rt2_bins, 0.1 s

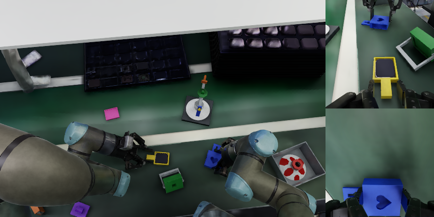R 310 -229 21, 11 23 -97, -91 42 0, 62. L 355 27 22, -13 -73 -67, -98 18 0, 41. Camera 72 2 1024, 43 -5 -90, -11 -99 0

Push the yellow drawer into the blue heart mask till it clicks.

0 128 128 128 128 128 128 98 128 127 128 128 128 128 137
